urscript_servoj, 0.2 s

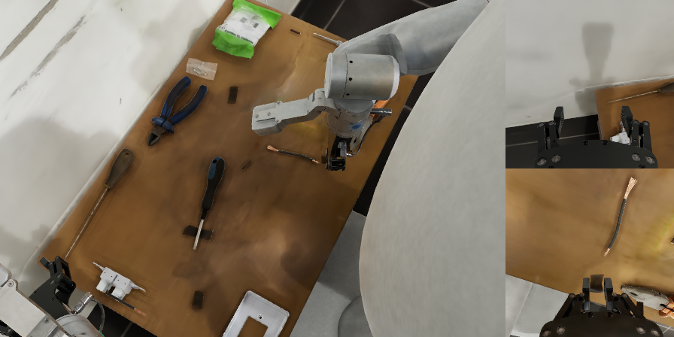R joints -8 37 -40 -106 73 67 -50, 199 -204 58, 2 -2 -100, 40 -92 3, 17. L joints 12 18 7 -106 -16 37 -1, 463 219 199, 79 -15 -59, -18 -98 1, 69. Camera 147 201 862, 19 -37 -91, -89 -46 0
servoj([-0.1402, 0.6537, -0.6911, -1.8421, 1.2789, 1.1666, -0.8659]) # right
rq_move(192) # right
servoj([0.2167, 0.3167, 0.1218, -1.8422, -0.2779, 0.6521, -0.0116]) # left
rq_move(0) # left

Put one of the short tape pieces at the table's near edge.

servoj([-0.3040, 0.3980, -0.6284, -1.8451, 1.4053, 0.9787, -1.2178]) # right
rq_move(205) # right
